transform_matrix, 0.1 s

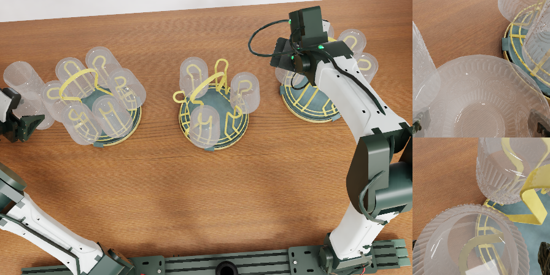R 478 -217 151, 54 -16 -83, -36 -93 -5, 92. L 423 492 73, 63 -53 -57, -64 -76 0, 77. Camera 15 32 903, 34 0 -94, -6 -100 -2
right matrix: 0.765 -0.358 0.536 0.478 -0.325 -0.932 -0.159 -0.217 0.557 -0.052 -0.829 0.151; gripper: 0.092
left matrix: 0.437 -0.645 0.627 0.423 -0.367 -0.764 -0.530 0.492 0.821 0.001 -0.570 0.073; gripper: 0.077

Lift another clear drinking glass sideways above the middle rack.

right matrix: 0.759 -0.358 0.544 0.480 -0.327 -0.932 -0.158 -0.216 0.564 -0.058 -0.824 0.156; gripper: 0.093
left matrix: 0.437 -0.645 0.627 0.423 -0.369 -0.764 -0.529 0.492 0.820 0.000 -0.572 0.073; gripper: 0.036
